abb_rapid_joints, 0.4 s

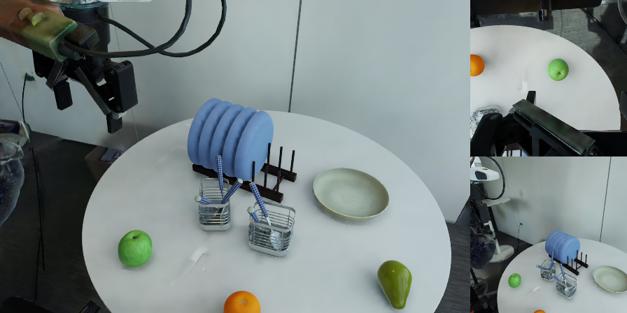R joints 6 -42 6 -145 13 103 10, 317 115 454, -3 15 -99, 4 99 15, 88. Camera 10 -251 710, 73 33 -60, 41 -91 0
MoveAbsJ [5.8,-42.2,6.3,-144.9,12.7,103.3,10.0], vmax, fine, tool0;
g_MoveTo 88.2;

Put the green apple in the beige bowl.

MoveAbsJ [4.9,-39.1,8.1,-148.8,14.4,110.5,17.3], vmax, fine, tool0;
